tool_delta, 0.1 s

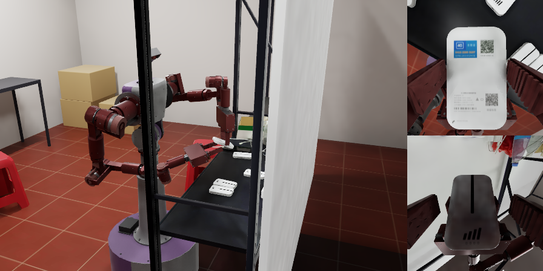R 69 670 1671, 93 -26 26, -27 0 96, 76. L 108 639 1678, 1 100 1, 25 0 -97, 62. Camera 816, 0 34 94, 100 0 0

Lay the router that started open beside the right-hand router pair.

R485495509501499498499 L500500500500500500460
